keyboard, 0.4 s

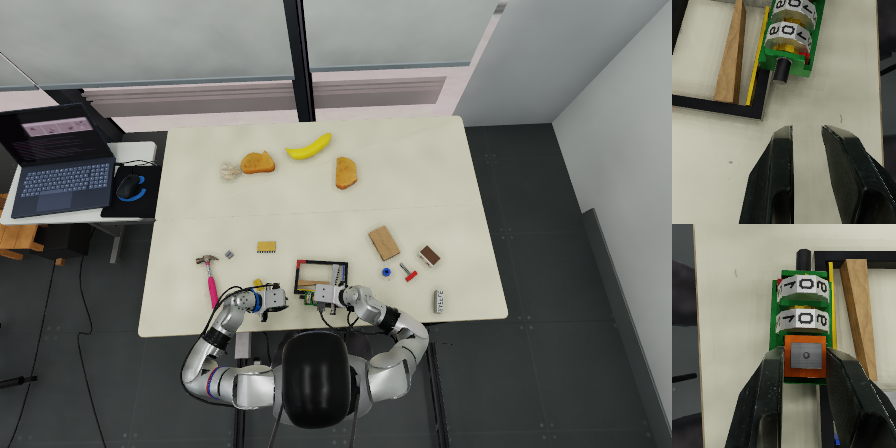R -41 1040 140, -64 77 6, 8 -1 100, 22. L -154 1029 126, 65 76 8, 12 1 -99, 17. Camera 1104, 0 94 35, 100 0 0

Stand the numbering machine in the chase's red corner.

R> a11 r5 w47 q1 x12 L> a21 r6 w9 q8 l1 x1
